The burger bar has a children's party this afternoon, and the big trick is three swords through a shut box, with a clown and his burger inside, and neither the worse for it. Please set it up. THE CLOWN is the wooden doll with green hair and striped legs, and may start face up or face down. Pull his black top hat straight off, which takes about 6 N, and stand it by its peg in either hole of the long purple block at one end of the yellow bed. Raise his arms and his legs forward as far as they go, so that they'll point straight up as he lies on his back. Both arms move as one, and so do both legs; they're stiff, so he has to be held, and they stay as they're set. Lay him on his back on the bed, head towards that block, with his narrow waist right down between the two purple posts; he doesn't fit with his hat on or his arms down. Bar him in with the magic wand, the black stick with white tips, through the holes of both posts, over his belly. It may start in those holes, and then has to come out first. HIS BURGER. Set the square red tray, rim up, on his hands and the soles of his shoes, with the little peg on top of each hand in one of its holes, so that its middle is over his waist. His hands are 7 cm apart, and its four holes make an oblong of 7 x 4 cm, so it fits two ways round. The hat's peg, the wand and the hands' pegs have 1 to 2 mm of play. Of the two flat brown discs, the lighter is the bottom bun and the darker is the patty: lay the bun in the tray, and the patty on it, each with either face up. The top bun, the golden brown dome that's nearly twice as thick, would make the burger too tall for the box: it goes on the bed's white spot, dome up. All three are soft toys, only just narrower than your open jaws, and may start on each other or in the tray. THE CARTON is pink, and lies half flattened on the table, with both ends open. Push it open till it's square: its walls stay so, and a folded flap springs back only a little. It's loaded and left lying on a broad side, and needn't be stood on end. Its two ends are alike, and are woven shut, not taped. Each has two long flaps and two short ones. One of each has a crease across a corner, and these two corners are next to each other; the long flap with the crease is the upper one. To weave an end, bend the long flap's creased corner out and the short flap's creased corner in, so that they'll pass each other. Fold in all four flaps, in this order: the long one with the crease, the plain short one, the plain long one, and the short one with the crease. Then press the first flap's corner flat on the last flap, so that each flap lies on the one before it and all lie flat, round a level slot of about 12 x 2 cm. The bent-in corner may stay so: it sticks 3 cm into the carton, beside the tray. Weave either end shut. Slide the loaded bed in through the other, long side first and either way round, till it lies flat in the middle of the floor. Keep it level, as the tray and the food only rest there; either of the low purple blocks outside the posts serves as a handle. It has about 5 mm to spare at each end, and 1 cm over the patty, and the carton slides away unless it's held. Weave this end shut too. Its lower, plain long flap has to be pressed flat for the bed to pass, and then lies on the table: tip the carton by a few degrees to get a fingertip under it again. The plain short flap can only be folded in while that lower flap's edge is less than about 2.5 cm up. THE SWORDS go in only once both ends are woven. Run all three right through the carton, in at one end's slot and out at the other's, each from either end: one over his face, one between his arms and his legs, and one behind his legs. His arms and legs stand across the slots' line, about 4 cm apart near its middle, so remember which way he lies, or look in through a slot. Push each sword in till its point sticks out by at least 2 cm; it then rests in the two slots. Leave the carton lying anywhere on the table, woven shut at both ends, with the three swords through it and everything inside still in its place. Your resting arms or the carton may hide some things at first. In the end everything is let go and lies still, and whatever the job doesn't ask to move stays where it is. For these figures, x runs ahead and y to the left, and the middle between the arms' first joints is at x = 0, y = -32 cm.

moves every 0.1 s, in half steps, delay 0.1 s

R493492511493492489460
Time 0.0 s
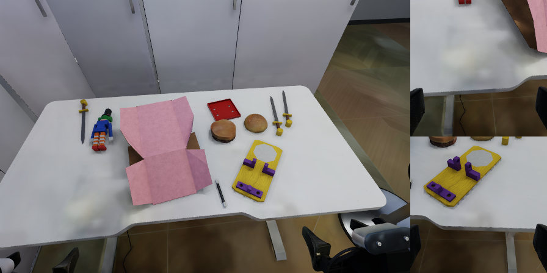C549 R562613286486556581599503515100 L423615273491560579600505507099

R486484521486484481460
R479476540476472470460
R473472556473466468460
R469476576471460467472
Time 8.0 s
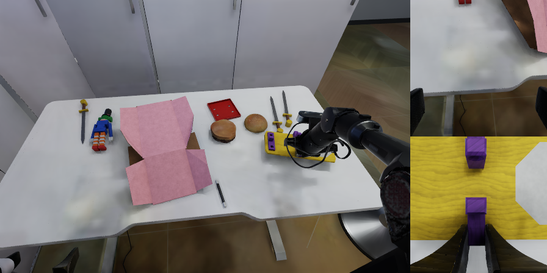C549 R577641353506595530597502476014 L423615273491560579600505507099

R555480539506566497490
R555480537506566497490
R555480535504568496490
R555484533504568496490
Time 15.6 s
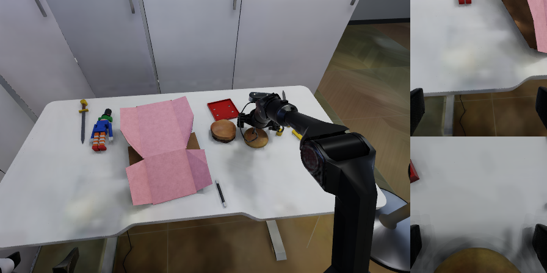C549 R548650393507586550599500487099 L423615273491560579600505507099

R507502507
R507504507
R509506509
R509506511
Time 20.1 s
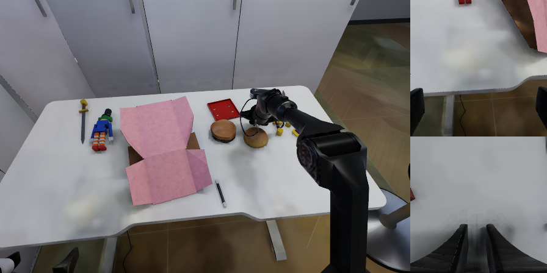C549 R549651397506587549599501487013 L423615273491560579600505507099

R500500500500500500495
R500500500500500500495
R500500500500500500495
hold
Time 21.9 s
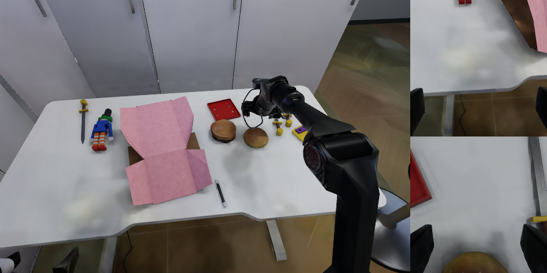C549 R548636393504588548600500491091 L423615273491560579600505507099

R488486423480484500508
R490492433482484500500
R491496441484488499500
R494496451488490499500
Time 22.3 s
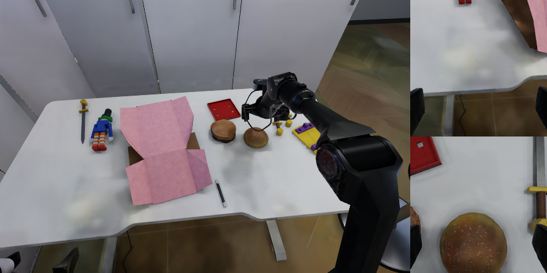C549 R547633384501591542600500498099 L423615273491560579600505507099

R496498457490492499500
R495500469492494501500
R494502473492494501500
R494500475492494501500
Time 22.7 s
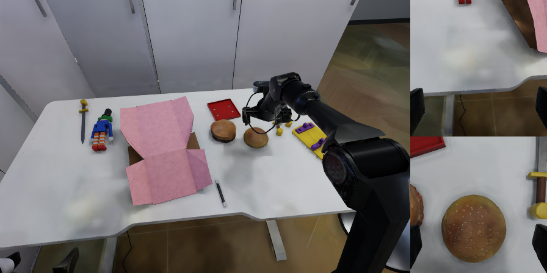C549 R547632379499592539600500501099 L423615273491560579600505507099

R496500472492494499500
R496500472492494499500
R496500472492494499500
R496502476492494499500
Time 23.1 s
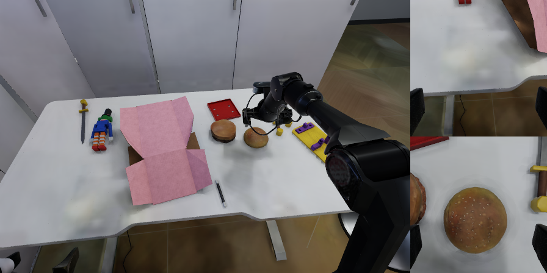C549 R547631376499593537600500504099 L423615273491560579600505507099

R496504480492496499500
R497504486494498501500
R497504488
R499504488
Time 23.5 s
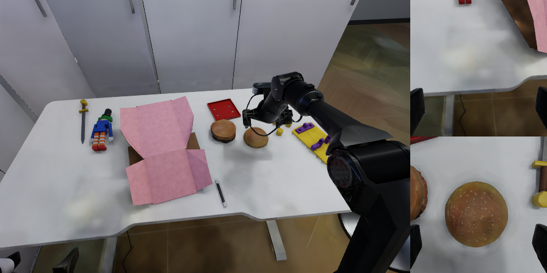C549 R546631375498593536600500505099 L423615273491560579600505507099

R499504490
R499504492
R499502494
R500502496
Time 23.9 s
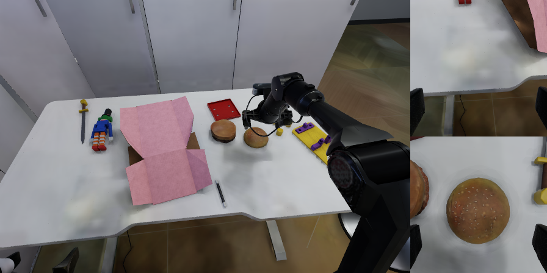C549 R546631374498594534600500505099 L423615273491560579600505507099

hold
hold
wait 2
R502522494500494498500
R503542490500490498500
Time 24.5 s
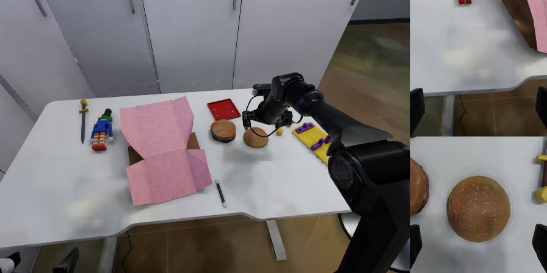C549 R546632373498594534600500506099 L423615273491560579600505507099

R505560488502486500500
R505566490504484500500
R506558497506486501500
R508552501506488501500
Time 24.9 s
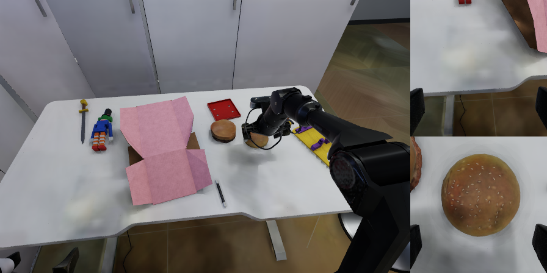C549 R546642369496595531599500514099 L423615273491560579600505507099

R505544506506494501500
R505542510
R502534522
R501528532
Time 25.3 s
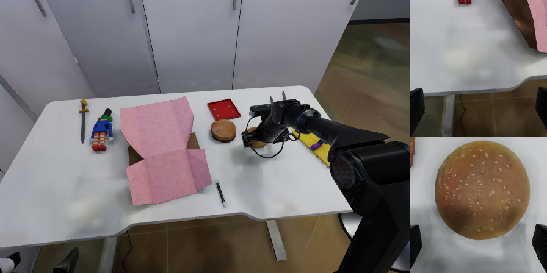C549 R546649368494594532598500518099 L423615273491560579600505507099

R499518538
R498506542
R499502538
R502504526
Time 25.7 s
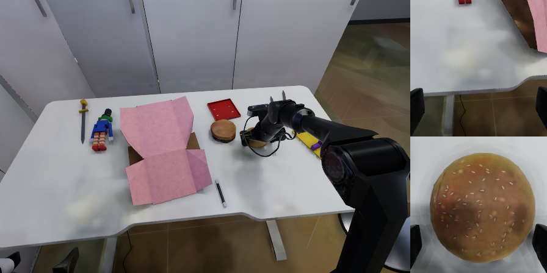C549 R546651372494594533598500518099 L423615273491560579600505507099

R502506520
R502506520
R502506524
R502506524
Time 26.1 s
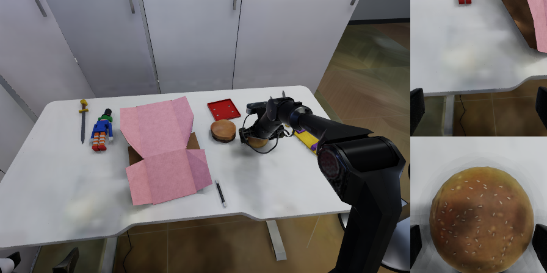C549 R545651375494594533598500519099 L423615273491560579600505507099

R502506518
R505506512
R505506508
R505506506
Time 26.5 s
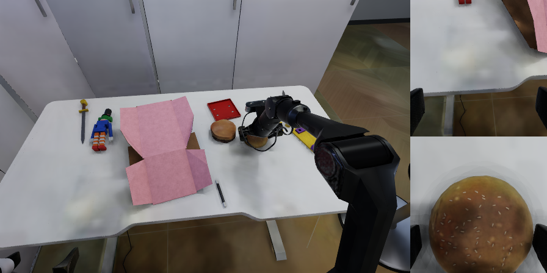C549 R545651377494594533598500519099 L423615273491560579600505507099

R505506506
R505506506
R505504506
R504502504
R502500504
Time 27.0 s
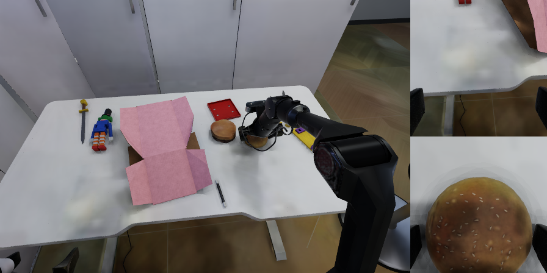C549 R545651377494594533598500518099 L423615273491560579600505507099

hold
hold
R500500500500498500495
R500500498500498500495
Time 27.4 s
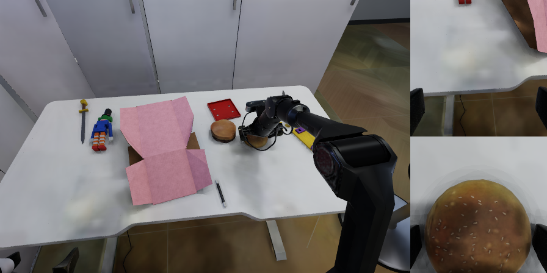C549 R545651378494594533598500518097 L423615273491560579600505507099

R500500498500500500492
R500500498500500500492
R500502498500500500492
R500502498500500500492
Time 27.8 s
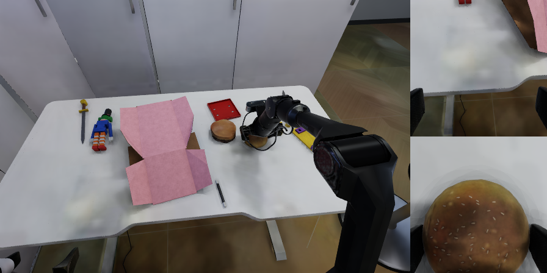C549 R545651378494594533598500518088 L423615273491560579600505507099

R500500500500500500492
R500500500500500500492
R500502498500500500495
R500500500500500500495
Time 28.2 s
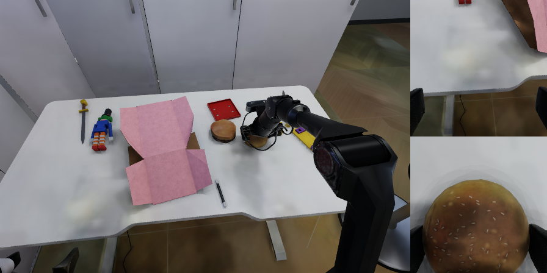C549 R545651378494594533598500518087 L423615273491560579600505507099

R500500500500500500506
hold
hold
hold
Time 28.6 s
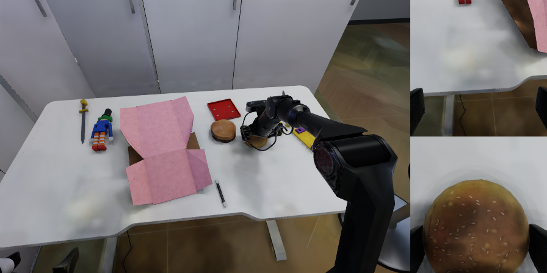C549 R545651378494594533598500518087 L423615273491560579600505507099

R500480498
R500458498
R507438491
R513422487502504500500
R531414463504512500500
R547412442502518500500
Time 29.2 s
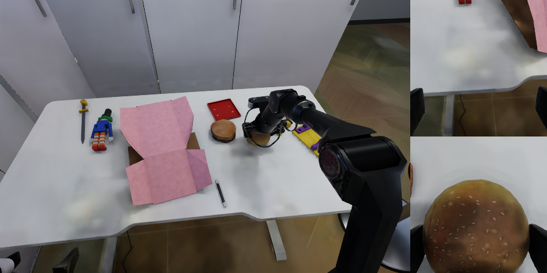C549 R547642375494594532599500516087 L423615273491560579600505507099

R567418415500528500500
R585428401498534500500
R604446408498546500500
R615460421498554498500
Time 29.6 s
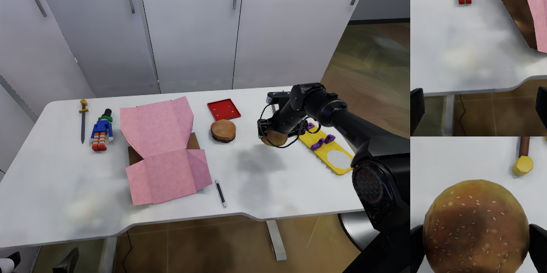C549 R559630361499594533600502498087 L423615273491560579600505507099

R620474438498560498500
R619484448498564498500
R617488452498564498500
R613490449500564498500
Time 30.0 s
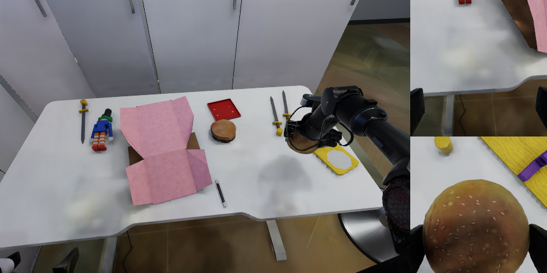C549 R578627352510595530593501464087 L423615273491560579600505507099

R611494451500564498500
R610498455500564498500
R612518483502560496500
R614538510502554496500
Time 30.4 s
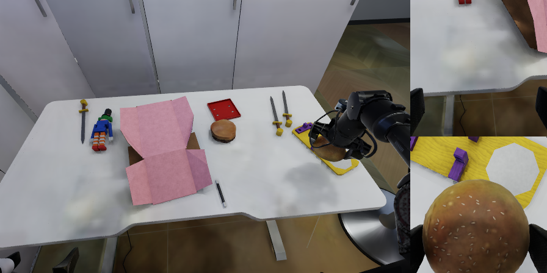C549 R596627345521595525574501433087 L423615273491560579600505507099

R599556535502542496500
R588558554504530496500
R566544550504518496500
R551532542504512496500
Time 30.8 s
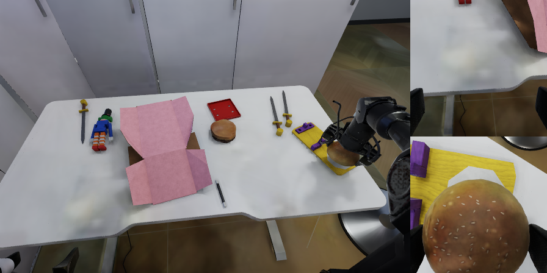C549 R609637349525595518560500420087 L423615273491560579600505507099

R532514527504508496500
R519502518504504496500
R511494513504500496500
R511492511504500496500
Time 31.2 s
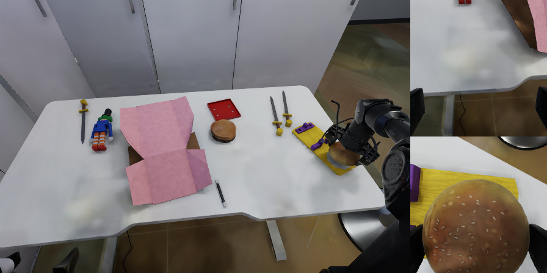C549 R613641352526595518556500417087 L423615273491560579600505507099

R509492511504500496500
R509492511504500496500
R507494509
R505498506
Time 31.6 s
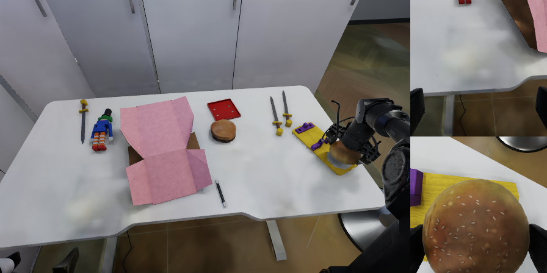C549 R614640353527594519557501418087 L423615273491560579600505507099

hold
hold
hold
R500512500
R500524500
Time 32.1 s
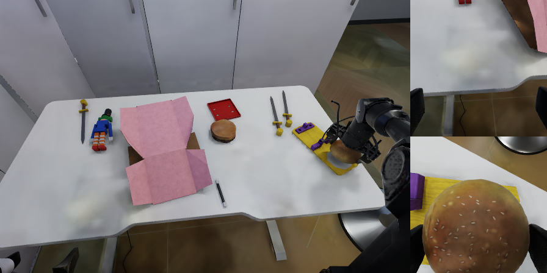C549 R614640353527594519556501417087 L423615273491560579600505507099

R498530498
R497530494
R497528492
R497526494
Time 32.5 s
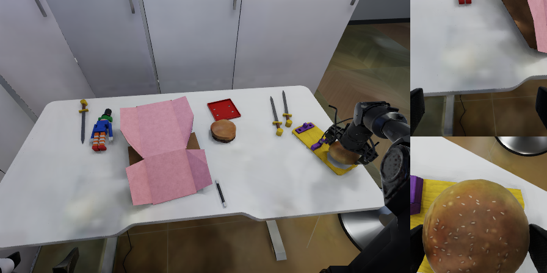C549 R615643354528594521556501417087 L423615273491560579600505507099

R497524494
R495526494
R495526492
R495524492
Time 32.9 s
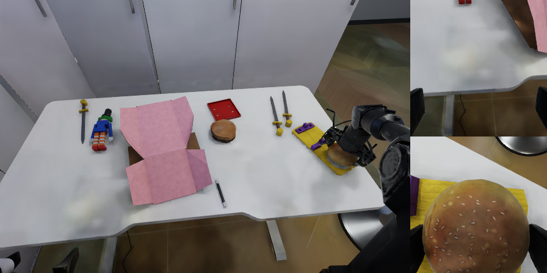C549 R615646354528594521556501417087 L423615273491560579600505507099

R495518492
R495512494
R495510492
R495510492
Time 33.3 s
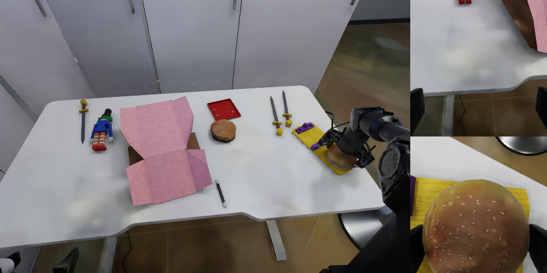C549 R615647354528594520556501417087 L423615273491560579600505507099

R495508494
R496504498
hold
hold
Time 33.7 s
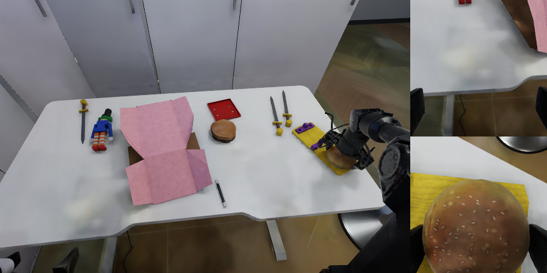C549 R614648353528594520556501417087 L423615273491560579600505507099

R498500500498498500514
R498500500500500500513
R500500500500500500508
hold
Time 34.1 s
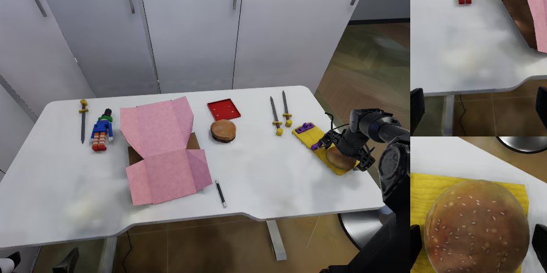C549 R614648353528594519556501417099 L423615273491560579600505507099

hold
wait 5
R494480496 L505474512496500500472
R491462493 L512450525492502499472
R487444489 L517416556488502497485
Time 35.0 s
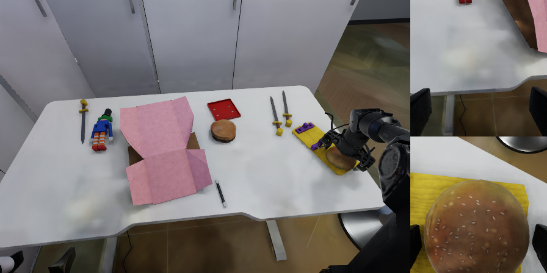C549 R614647353528594520556501417099 L423613275491563577600505508074

R483432489500498498500 L523396580486504495500
R475426482504492498500 L521394612487504493500
R466426475508486497500 L517402632487502493500
R446424453514470495500 L510420647487502493500
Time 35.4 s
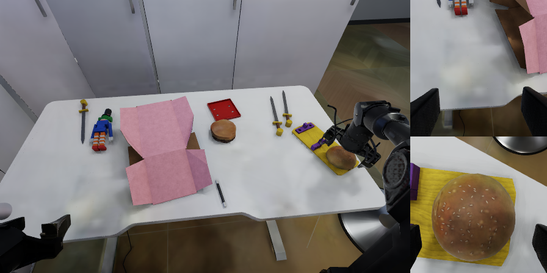C549 R612637350529593522559500419099 L426597290493571571600504506072

R426426431517456491500 L505434655489502491500
R413424418523444490500 L496456662491502491500
R406420420527438488500 L490472666491502489500
R404418420529436488500 L480494667491500489500
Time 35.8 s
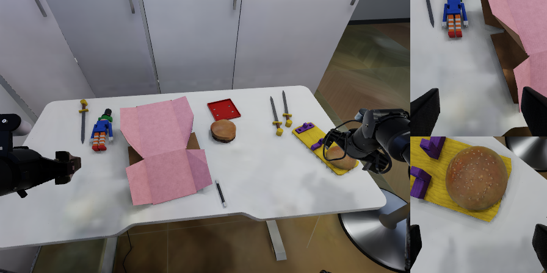C549 R599625337526589538579503438099 L425589316496577564600500506072

R405416418529436486500 L474510666491500489500
R403416417529436486500 L468530662491500491500
R401420413527436486500 L465538658493500491500
R407430416523440490500 L459554649493498489500
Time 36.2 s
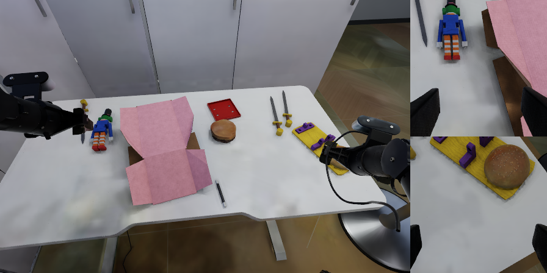C549 R586613325517580557594504466099 L421593340500582558600496507072

R412440420519444492500 L456564645495498490500
R429454436515456493500 L452580636495498490500
R442464451512464495500 L451588628495498490500
R462478471508478499500 L448598618495496490500
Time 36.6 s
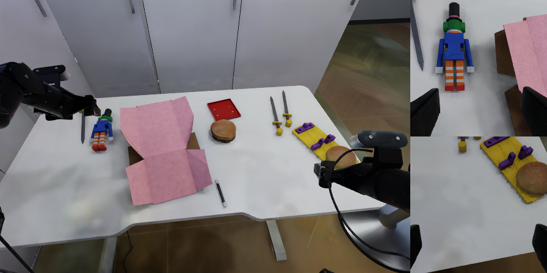C549 R574603313504572569600500495099 L413606363503585552599491509072

R477488486504488500500 L447602610495496492500
R486494495502494502500 L452596590497496492500
R492494497 L458588575499496492500
R492494497 L469564554501498494500
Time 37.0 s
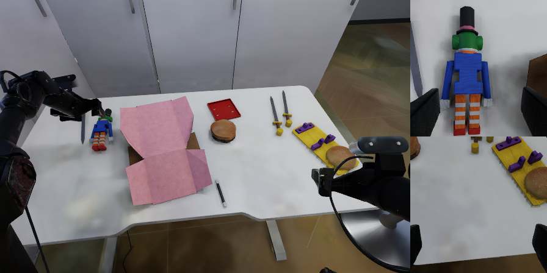C549 R571601310500571570600499501099 L403627380507588547598486512072

R492494499 L477544540
R492494499 L488518525
R496494500 L495502516
R498496500 L499492510
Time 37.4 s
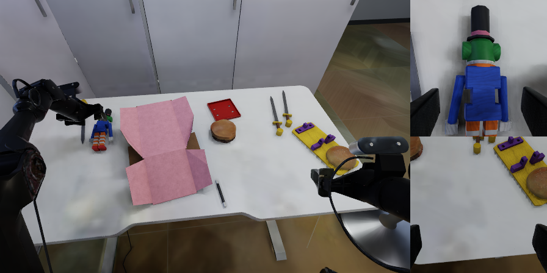C549 R570601310499571570600500502099 L401634384508588546598485513072

R498496500 L499490508
R500496500 L499490508
L499490508
L499492506
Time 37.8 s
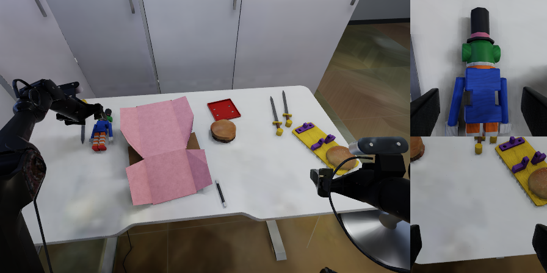C549 R570601310498571571600500502099 L401633385508588547598485512072

L500496504
hold
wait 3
L502516520500498502493
L502532542501498506493
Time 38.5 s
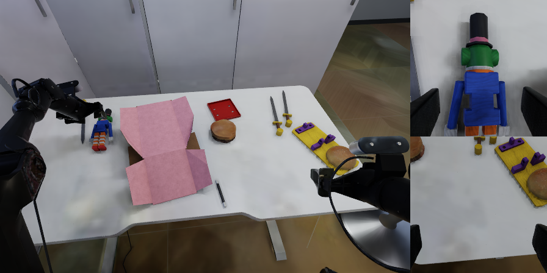C549 R570601310498571571600500502099 L400633386508587549598484512069

L506544547501500508500
L507546541499500508500
L509542531
L508536527
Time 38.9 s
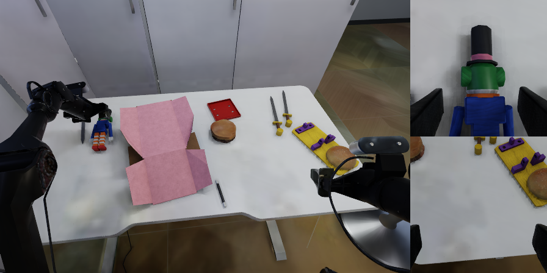C549 R570601310498571571600500502099 L401640393505587549599487511066

L503524516
L501522514
L503520512
L505520512
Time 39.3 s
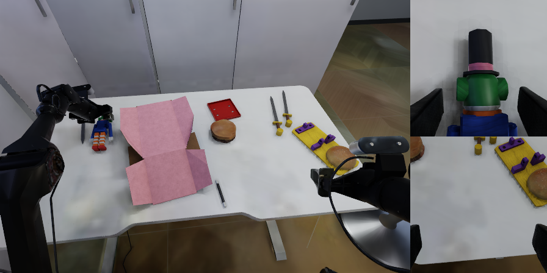C549 R570601310498571571600500502099 L401644396505587549599488512066

L505516508
L505514506
L503514506
L503516508
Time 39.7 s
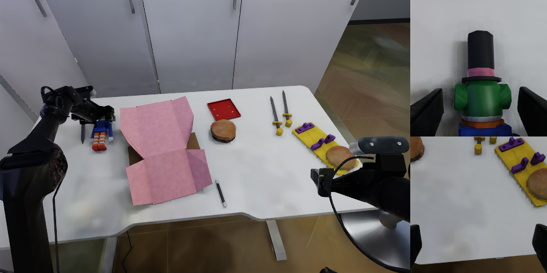C549 R570601310498571571600500502099 L401646397505587549599488512066

L503518508
L505516506
L506510504
L504504502
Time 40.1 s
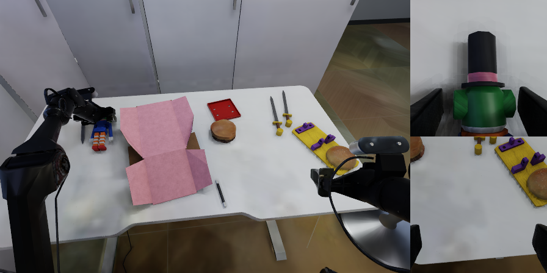C549 R570601310498571571600500502099 L401649398505587549599488512066

L504502500
hold
hold
hold
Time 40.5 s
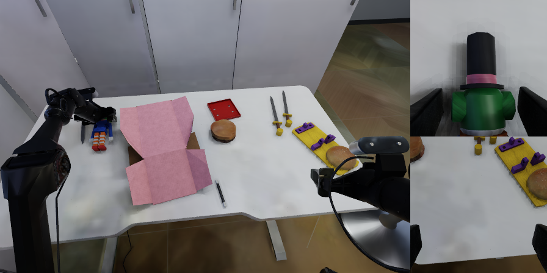C549 R570601310498571571600500502099 L401649399505587549599488512066

L502500500500498502460
L500500500500500500460
L500500500500500500460
L500500498500500500460
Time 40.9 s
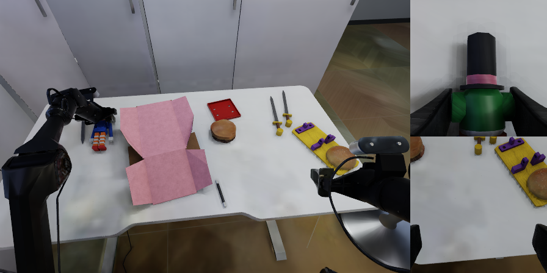C549 R570601310498571571600500502099 L402649399504587549599489512049

L500500498500500500460
L500500498500500500460
hold
hold
